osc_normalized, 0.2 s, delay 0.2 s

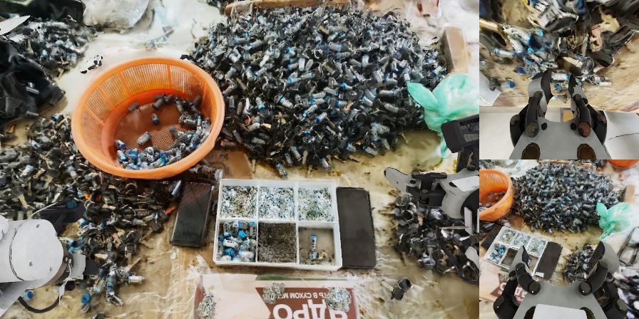R 456 -240 232, 81 14 -56, 15 -99 -2, 121. L 376 360 28, -2 0 -100, -3 -100 0, 30. Camera 275 71 717, 41 -5 -91, -12 -99 0

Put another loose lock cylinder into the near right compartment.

[0.000, 0.000, 0.000, 0.000, 0.000, 0.000, -1.00, 0.004, -0.315, 0.097, -0.007, -0.004, -0.269, 1.00]
